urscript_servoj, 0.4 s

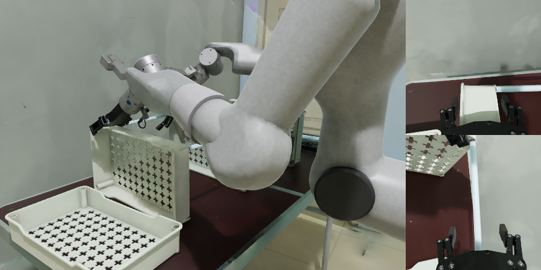R joints 35 40 -40 -84 -10 19 42, 586 -164 184, 60 42 -68, 79 -22 57, 71. L joints -29 3 34 -81 -34 46 25, 609 21 191, 79 -21 -58, -26 -97 1, 71. Camera -20 687 411, 43 -86 -26, -89 -45 0
servoj([0.6126, 0.6929, -0.6993, -1.4694, -0.1738, 0.3281, 0.7323]) # right
rq_move(0) # right
servoj([-0.5059, 0.0579, 0.5885, -1.4123, -0.5861, 0.8044, 0.4305]) # left
rq_move(0) # left

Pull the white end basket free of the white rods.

servoj([0.6115, 0.6918, -0.6997, -1.4676, -0.1744, 0.3269, 0.7309]) # right
rq_move(146) # right
servoj([-0.5081, 0.0678, 0.5939, -1.4102, -0.5859, 0.8001, 0.4175]) # left
rq_move(149) # left
